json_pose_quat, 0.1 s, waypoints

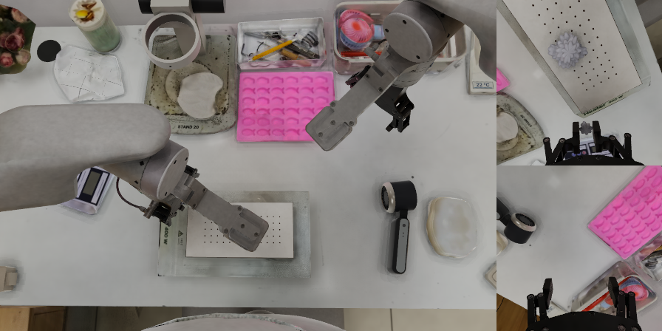R 400 -178 224, 0 0 -100, 72 69 0, 70. L 264 120 184, 0 0 -100, -88 47 0, 16. Camera 146 -9 878, 24 4 -97, 0 -100 -4
{"right": {"position": [0.400, -0.178, 0.224], "rotation": [0.000, 0.392, 0.920, -0.001], "gripper": 0.070}, "left": {"position": [0.264, 0.120, 0.184], "rotation": [0.000, -0.515, 0.857, 0.003], "gripper": 0.016}}

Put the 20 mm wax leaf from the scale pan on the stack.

{"right": {"position": [0.399, -0.179, 0.221], "rotation": [0.001, 0.397, 0.918, -0.002]}, "left": {"position": [0.250, 0.076, 0.202], "rotation": [0.001, -0.513, 0.858, 0.001], "gripper": 0.010}}
